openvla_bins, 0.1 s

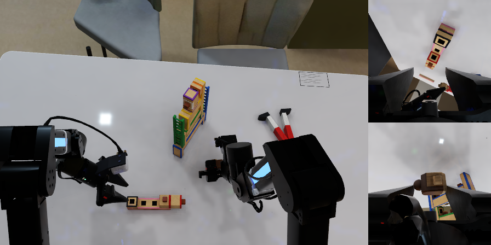R 109 125 1027, -21 -9 97, -98 7 -20, 53. L -164 189 952, 70 51 50, -14 -58 80, 54. Camera 1023, 1 -50 -86

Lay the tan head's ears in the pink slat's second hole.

121 133 123 135 118 108 38 133 126 125 120 126 127 167
